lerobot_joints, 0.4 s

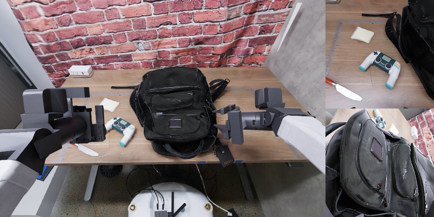R joints -6 93 71 -32 -52 -106, 425 -188 169, 44 75 -50, 66 10 74, 51. L joints 0 71 72 -41 1 0, 338 247 225, 76 -1 -65, -1 -100 1, 74. Camera 51 24 632, 69 -1 -73, -3 -100 -2
{"right_j1.pos": -6.3, "right_j2.pos": 92.9, "right_j3.pos": 70.9, "right_j4.pos": -32.3, "right_j5.pos": -52.3, "right_j6.pos": -106.2, "right_grip.pos": 69, "left_j1.pos": -0.2, "left_j2.pos": 71.4, "left_j3.pos": 71.9, "left_j4.pos": -40.9, "left_j5.pos": 0.6, "left_j6.pos": 0.2, "left_grip.pos": 99}

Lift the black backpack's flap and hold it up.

{"right_j1.pos": -5.2, "right_j2.pos": 93.6, "right_j3.pos": 67.0, "right_j4.pos": -26.8, "right_j5.pos": -50.5, "right_j6.pos": -104.6, "right_grip.pos": 69, "left_j1.pos": -0.2, "left_j2.pos": 71.4, "left_j3.pos": 71.9, "left_j4.pos": -40.9, "left_j5.pos": 0.6, "left_j6.pos": 0.2, "left_grip.pos": 99}
